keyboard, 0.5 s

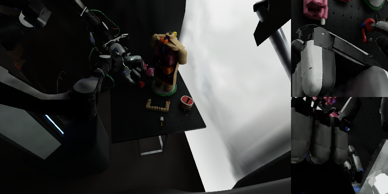R -63 571 628, -17 97 15, -57 3 -82, 29, tips 51 106 74, 54 52 79, 28 80 14, 41 79 -2, 54 79 -14. L -139 587 837, 7 97 23, 46 17 -87, 51, tips 38 -113 76, 38 -36 79, 23 -73 15, 37 -72 0, 52 -72 -12. Camera 630, -1 76 65, 100 2 0

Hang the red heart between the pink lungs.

R> a4 f14 s1 i1 q2 j5 x3 L> z6
